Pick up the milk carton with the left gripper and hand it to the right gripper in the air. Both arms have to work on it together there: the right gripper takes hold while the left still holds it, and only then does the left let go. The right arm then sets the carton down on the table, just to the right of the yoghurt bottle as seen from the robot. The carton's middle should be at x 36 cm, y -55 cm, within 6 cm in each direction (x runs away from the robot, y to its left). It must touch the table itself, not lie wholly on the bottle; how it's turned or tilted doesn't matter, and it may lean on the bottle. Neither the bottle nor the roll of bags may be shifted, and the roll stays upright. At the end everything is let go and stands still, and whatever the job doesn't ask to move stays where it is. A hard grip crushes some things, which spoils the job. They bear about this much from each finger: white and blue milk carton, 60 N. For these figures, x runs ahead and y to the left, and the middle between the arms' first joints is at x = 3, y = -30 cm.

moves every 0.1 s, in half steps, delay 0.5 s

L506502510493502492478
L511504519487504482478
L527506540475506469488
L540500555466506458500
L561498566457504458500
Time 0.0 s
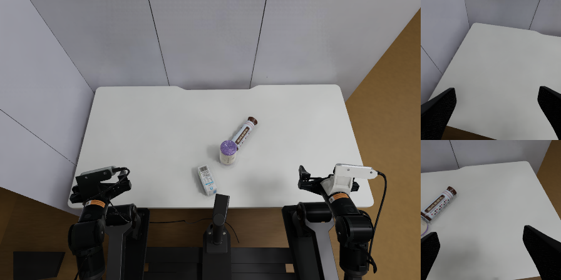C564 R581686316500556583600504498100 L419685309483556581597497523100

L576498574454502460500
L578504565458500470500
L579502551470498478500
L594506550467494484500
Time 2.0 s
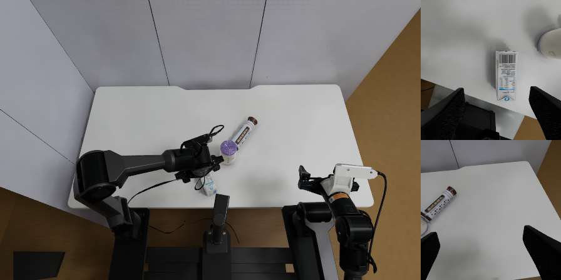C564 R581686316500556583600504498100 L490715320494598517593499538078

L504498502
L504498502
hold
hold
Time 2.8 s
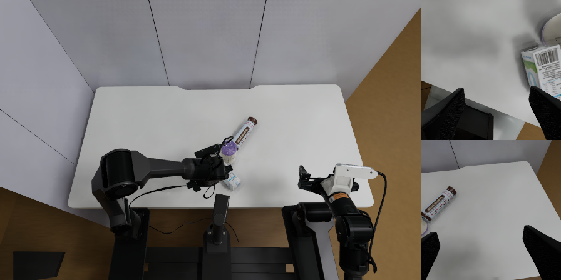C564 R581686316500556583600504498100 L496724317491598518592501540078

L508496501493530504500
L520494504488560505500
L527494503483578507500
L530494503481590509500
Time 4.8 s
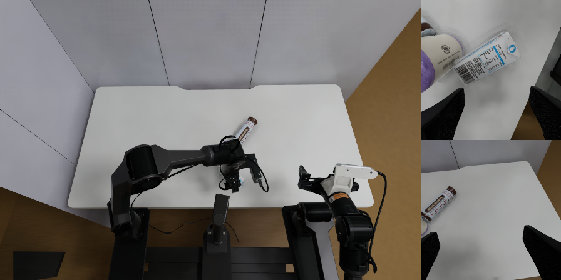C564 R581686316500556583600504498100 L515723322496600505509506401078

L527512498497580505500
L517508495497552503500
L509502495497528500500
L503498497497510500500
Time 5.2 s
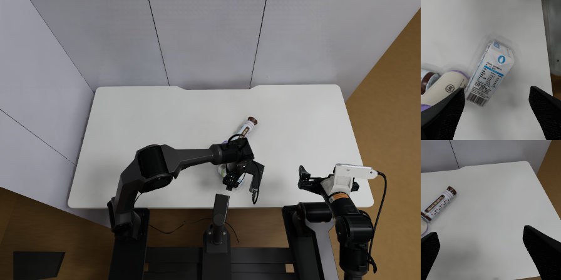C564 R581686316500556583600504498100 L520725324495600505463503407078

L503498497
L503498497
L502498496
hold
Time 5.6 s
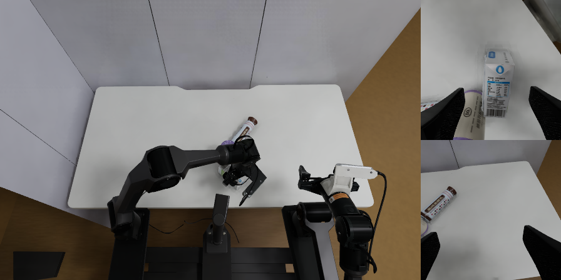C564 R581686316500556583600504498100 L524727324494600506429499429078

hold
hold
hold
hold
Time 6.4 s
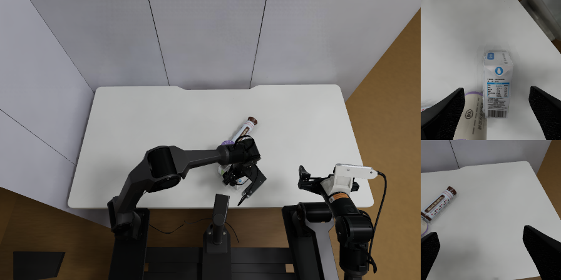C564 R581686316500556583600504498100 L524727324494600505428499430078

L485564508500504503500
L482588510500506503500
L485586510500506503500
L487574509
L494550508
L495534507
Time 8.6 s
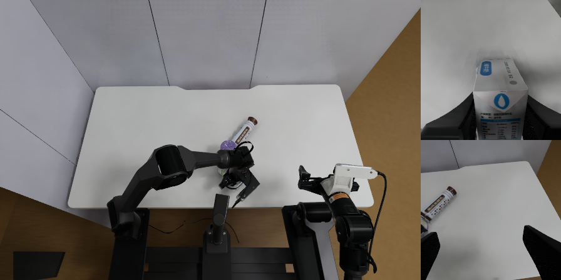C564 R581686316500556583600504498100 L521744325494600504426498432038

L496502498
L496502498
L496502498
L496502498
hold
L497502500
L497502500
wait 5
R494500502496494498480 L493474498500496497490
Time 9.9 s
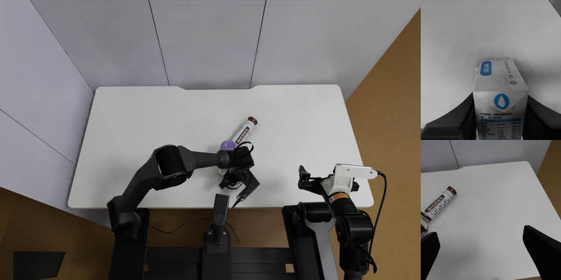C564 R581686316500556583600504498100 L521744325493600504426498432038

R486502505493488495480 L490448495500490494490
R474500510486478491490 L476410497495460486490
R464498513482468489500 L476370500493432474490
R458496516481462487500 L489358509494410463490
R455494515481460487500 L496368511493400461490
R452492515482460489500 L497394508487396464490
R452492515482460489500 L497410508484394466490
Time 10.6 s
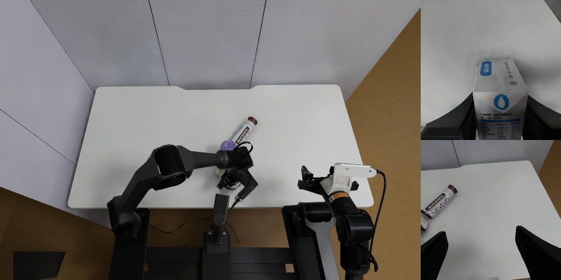C564 R580687316498558582600502501081 L517743324489599503428494430038

R451490517484458490500 L499418508482394468490
R451488517486456491500 L502420511482394468490
R451486519488456492500 L506424513481394469490
R448486519488456492500 L510426518481394469490
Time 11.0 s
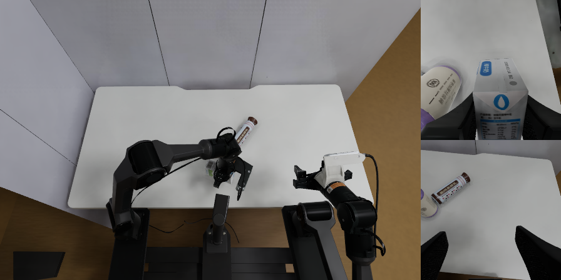C564 R574686318487566574598497520081 L510727325497600496466495406038

R448486522489456494500 L513430521479394470490
R446484523492456494500 L513432524479394470490
R446482526495456497500 L517432528478394472490
R444482528494454500500 L518432530478394472490
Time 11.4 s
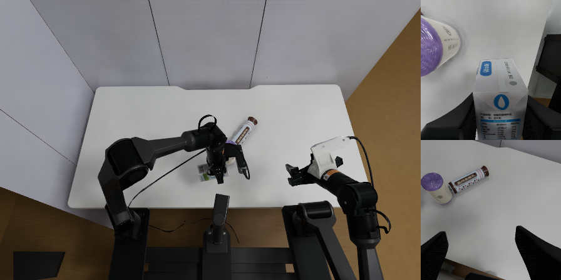C564 R566685321475573563591495542081 L504720325507599488522486403038

R442482527496452501500 L518434532478396472490
R442484527496454501500 L518434535475396471490
R441484530498454501500 L519434539475396471490
R440484531500454503500 L518434542473394473490
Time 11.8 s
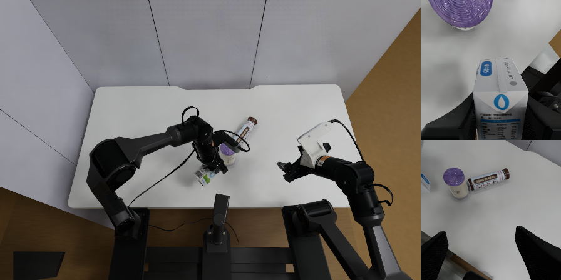C564 R557682324463578550576495565081 L500715326521596482574473439038

R437486531501454504500 L518434545472396471490
R435486533501454507500 L515436548471396473490
R432488535502454509500 L515436551469396471490
R431490537504454510500 L512436553468396472490
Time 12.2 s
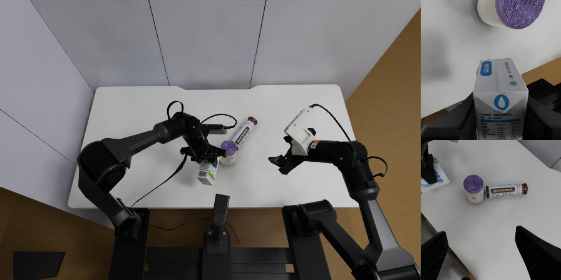C564 R548680329452579537557497582081 L498711329533592481593465492038

R428494536505454512500 L512436556468398472490
R427494538506454513500 L510436560466398471490
R424498537508454515500 L507436563466398471490
R421502537506456516500 L507436566465398469490
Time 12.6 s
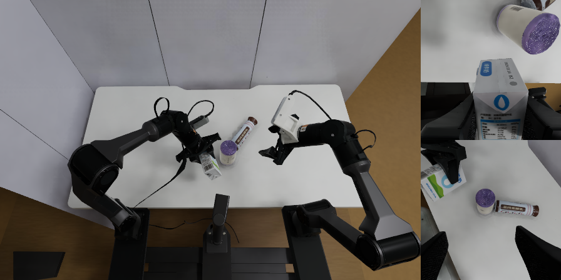C564 R538678335442578524536497593081 L496708332545588485581467549038

R426510531505460514500 L506438564469408471490
R430514524503466513500 L504440563472418471490
R454510511502478509500 L508444549487444476490
R476502503500488506500 L512446538503466482490
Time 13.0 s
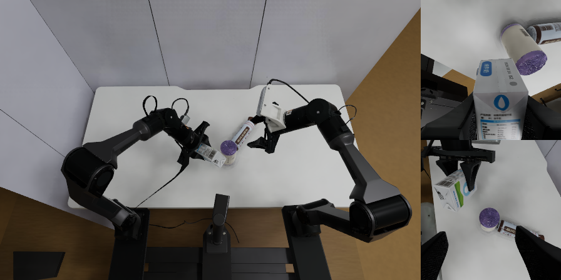C564 R528678341434574513515497599081 L495706337554583490548479585038

R489496499500496503500 L514448531511482485490
R494496500 L514450528515488487490
R495496497 L514450528515490487490
R496498498 L515450529515488487490
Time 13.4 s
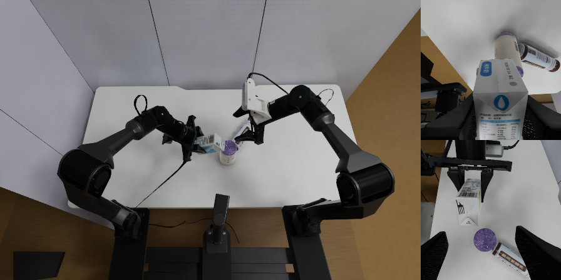C564 R517680347428570501496495600081 L493704343562579498504499600038

R496498498 L514458525514490488490
L510470521509494492490
L506482510506498495490
L503492503
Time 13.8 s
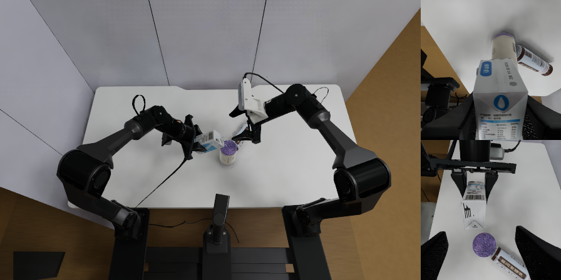C564 R515681347428569499493494600081 L493703344563578501497502600038

hold
hold
hold
hold
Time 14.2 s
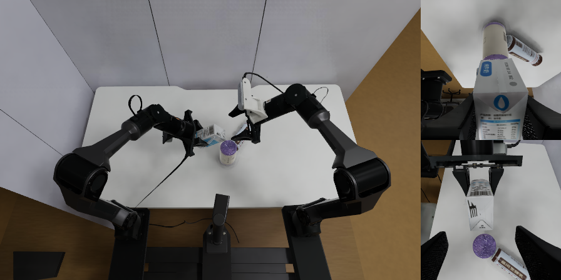C564 R515680347427568499493495600081 L495698347566575507492497600038

R486508499
R472516498
R450534501
R439548506
R443550508
R456546507
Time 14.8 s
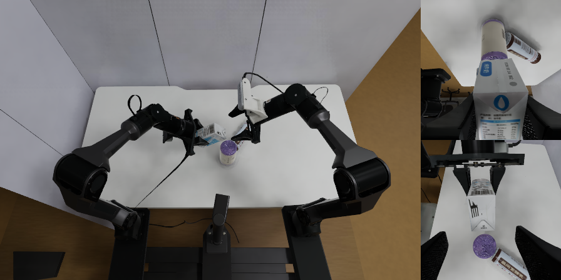C564 R514680346427568498492495600081 L495698347567574508492497600038

R473532508
R484522506
R492514507502502499492
R500510506502502499492
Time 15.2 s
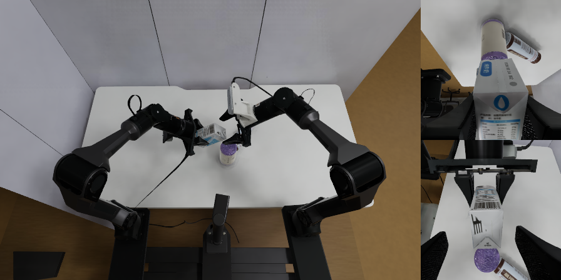C564 R506685345427568496490495599081 L495698347567574508492496600038

R502508506502502499485
R502504506502504499485
R502504506502504499485
R502504506502504499485
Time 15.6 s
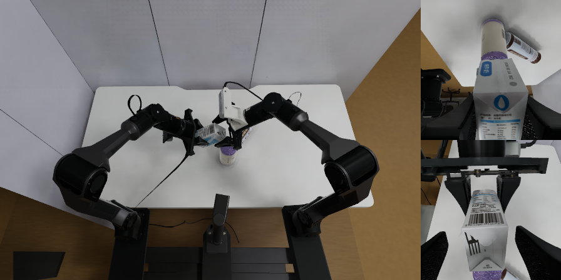C564 R501689345427568496490495599079 L495698347567574508492496600038

R501504504502504499485
R501504502500502500485
R503504500500500500485
R503502497499500498485
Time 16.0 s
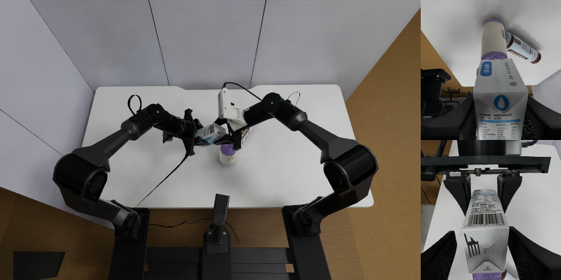C564 R501690345427568496490495599058 L495698347567574508492496600038

R503502497499500498485
R502502499499500498492
R502502499500500500492
R502502499500500500492
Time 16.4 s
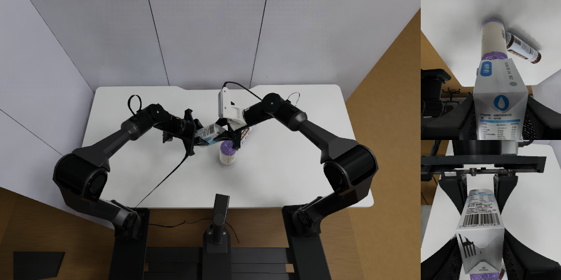C564 R501690346427568498491494599040 L495698347567574508492496600038

hold
hold
hold
L501500502500500500525
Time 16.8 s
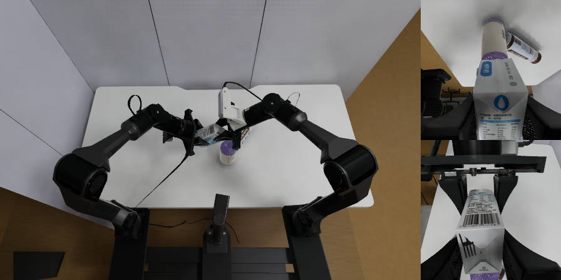C564 R501690346427568498491494599038 L495698347567574508492496600038

L501500502500500500525
L501500502500500500516
R494486505 L499506498
R492482507 L499508498
R494482505 L499506498
R495484507 L499506498
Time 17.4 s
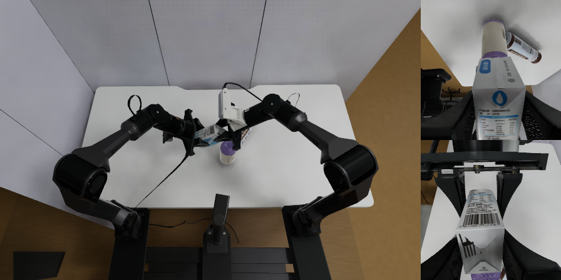C564 R502692346428569497491495599038 L495697347567574508492496600053

R514486507 L485492498498500501524
R535488507500502500490 L470478497500500503524
R572496512498504486490 L453464498500502503512
R597502513497504476490 L444456496
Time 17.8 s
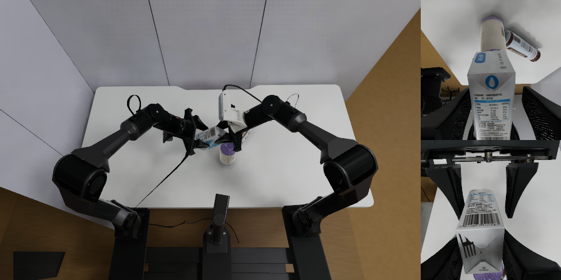C564 R502692346429570497491495599038 L495697347568573508492496600061

R623518519495506461490 L445466501
R637530526493510453490 L452478502
R641544531494514447490 L469490501
R641552533495514446490 L483496496
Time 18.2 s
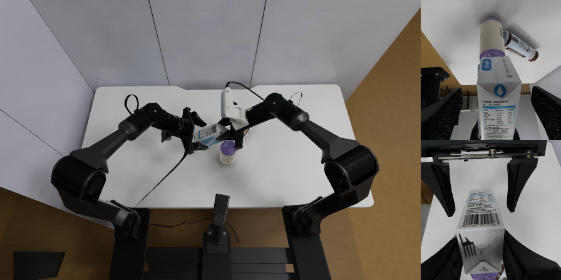C564 R504691348428569499493495600038 L493695348568573509491495600084

R637562535494514447490 L493498495
R634572537492514446490 L496500495
R628586537489514445490 L496500495
R625592537488514444490 L498500494
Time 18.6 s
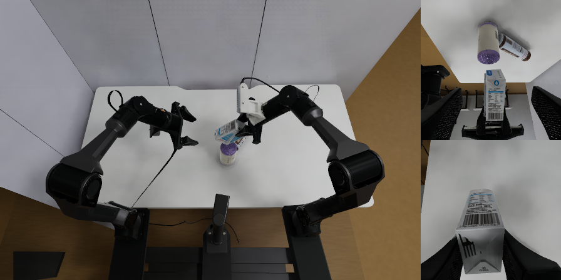C564 R523693352442582500497497600038 L485689349567573510490496599084

R615604535491514444490
R608612535494514444490
R582606529496512456490
R563600517497508466490
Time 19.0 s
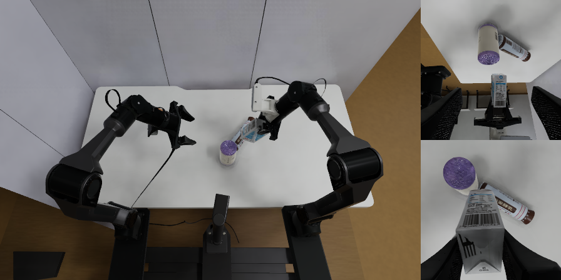C564 R547704359471596502505500600038 L484689349567573509491496600084

R539578505498504480490
R524558500498500489490
R517534498499498493490
R514520495499498493490
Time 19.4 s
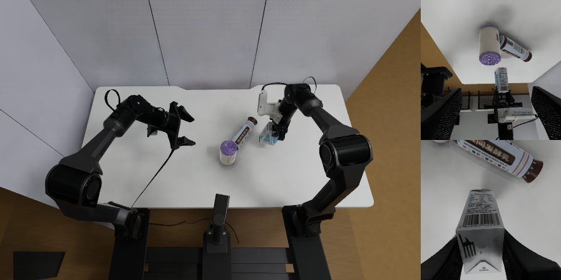C564 R562720365498600498513502599038 L483689349567574508492496600084

R516512494499498493490
R515512492498498494490
R513510494498498494490
R513510494498498494490
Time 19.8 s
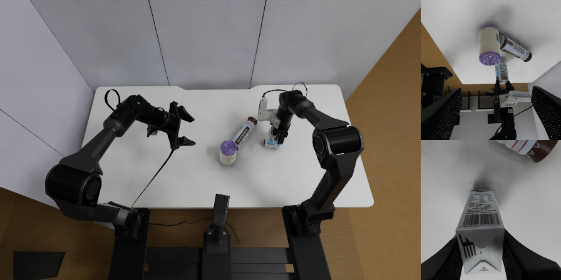C564 R565729366503600497516502599038 L483689349567574508492496600084

R510508494
R509506495
R506504498
R503504497
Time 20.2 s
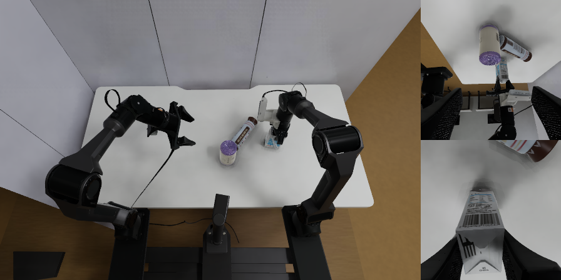C564 R566730366504600498516502599038 L483689349567574508492496600084

R503504497
R503504497
R503504497
R503504497
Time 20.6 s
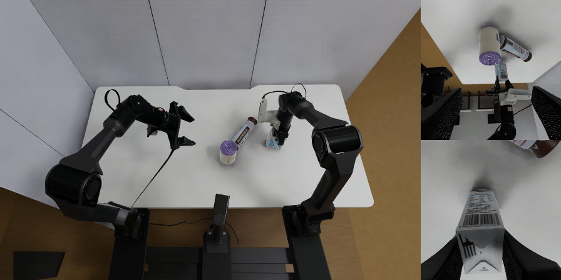C564 R567730366506600497515502599038 L483689349567574508492496600084

R503502497
R503502497
R503502497
hold
R502502499500500500540
R502500499500500500540
R498492501500500500533
R493482504500500503513
R490446504
R487412506
R487396503505500503500
R484398500510500505500
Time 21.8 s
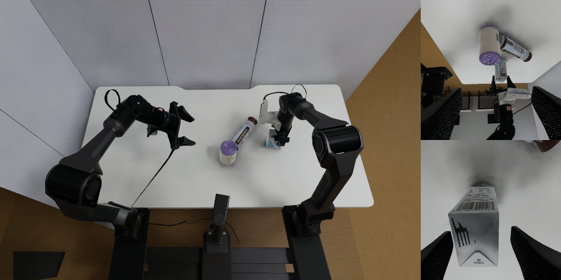C564 R568731365507600497515502599074 L483689349567574508492496600084

R485430498507500505500
R485458498504500505500
R485478498
R485484498
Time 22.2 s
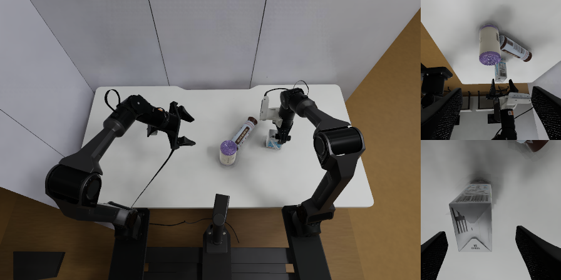C564 R568724366508600497515501599082 L483689349567574508492496600084

R486484499
R486484499
R489486499
R492492499
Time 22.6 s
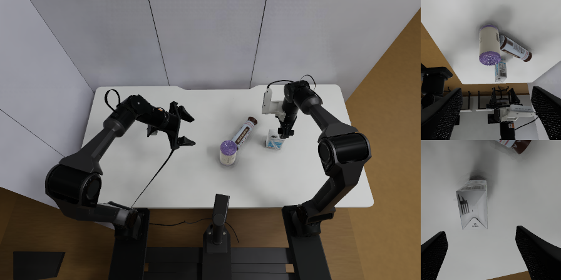C564 R568715366507600501516498599082 L483689349567574508492496600084

R494496500
hold
hold
hold
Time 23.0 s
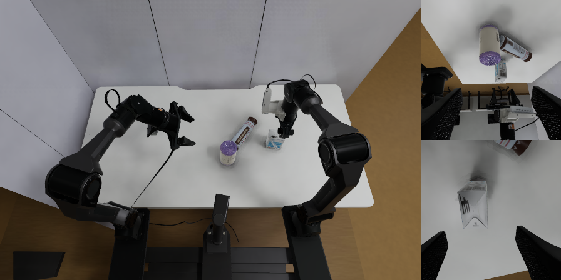C564 R568714366507600501515498599082 L483689349567574508492496600084

hold
hold
hold
hold
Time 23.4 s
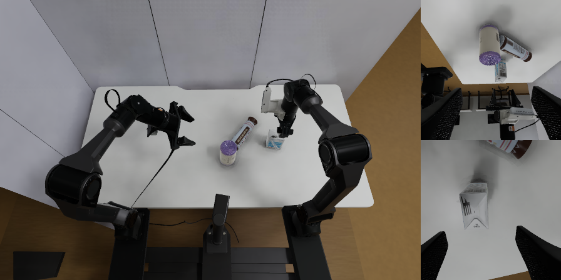C564 R567713366506600501515498599082 L483689349567574508492496600084

hold
hold
hold
hold
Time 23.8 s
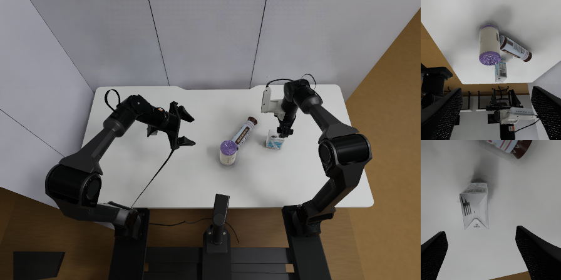C564 R567713366506600501515498599082 L483689349567574508492496600084

hold
hold
hold
hold
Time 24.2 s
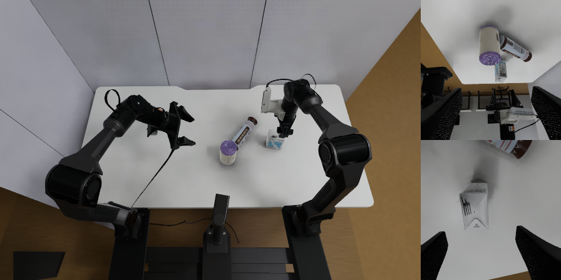C564 R567713366506600501515498599082 L483689349567574508492496600084

done
